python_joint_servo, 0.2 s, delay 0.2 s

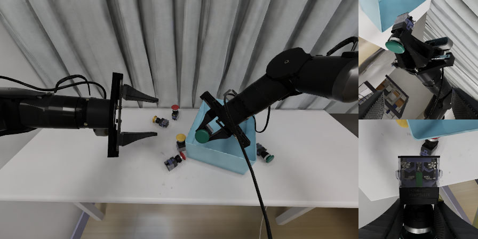R joints 14 104 -82 40 65 35, 352 -79 202, 6 61 -79, -58 -62 -52, 28. L joints -9 91 -59 -85 64 -23, 320 50 289, 23 -93 -28, 71 -3 70, 65. Camera 88 -8 486, 75 0 -66, -1 -100 0
right.servo_j([0.237, 1.823, -1.436, 0.701, 1.139, 0.610])
right.gripper.move(0.028)
left.servo_j([-0.149, 1.584, -1.026, -1.487, 1.114, -0.395])
left.gripper.move(0.065)

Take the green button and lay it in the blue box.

right.servo_j([0.281, 2.178, -1.795, 0.028, 1.128, 0.811])
right.gripper.move(0.000)
left.servo_j([-0.149, 1.591, -1.022, -1.492, 1.087, -0.396])
left.gripper.move(0.066)
